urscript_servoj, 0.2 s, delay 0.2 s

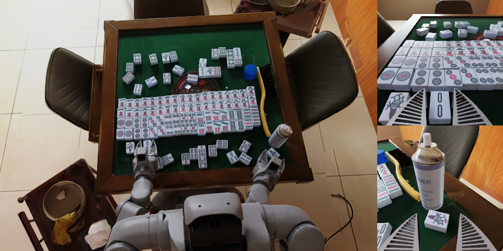R joints -115 10 -13 -162 9 -39 -42, 285 -327 65, 63 -47 -62, -60 -80 0, 72. L joints 99 28 2 -151 -35 39 33, 397 223 38, 82 1 -57, 1 -100 -1, 47. Camera -36 54 1284, 38 -2 -93, -7 -100 -1
servoj([-2.0056, 0.1666, -0.2248, -2.8284, 0.1582, -0.6733, -0.7361]) # right
rq_move(102) # right
servoj([1.7207, 0.4938, 0.0266, -2.6369, -0.6178, 0.6773, 0.5811]) # left
rq_move(154) # left

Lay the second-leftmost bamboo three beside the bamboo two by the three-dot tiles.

rq_move(103) # right
servoj([1.4523, 0.4498, -0.0428, -2.6983, -0.8469, 1.0226, 0.6424]) # left
rq_move(117) # left
